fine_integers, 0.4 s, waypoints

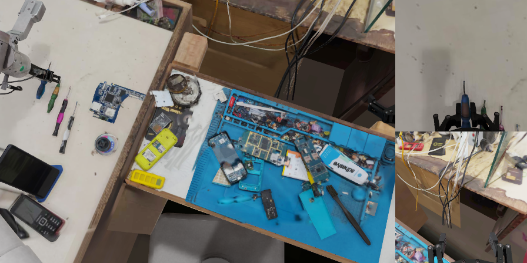R 459 -336 157, 79 21 -58, 27 -96 1, 70. L 525 479 26, 19 -3 -98, -17 -99 0, 15. Camera 155 71 985, 25 1 -97, 4 -100 0
45913,-33632,15700,-26645,-3660,-13791,7000,52522,47930,2581,31009,-2675,2979,1460

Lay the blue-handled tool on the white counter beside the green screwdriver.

45913,-33632,15700,-26645,-3660,-13791,7000,52496,47753,1509,30997,-2697,2948,0
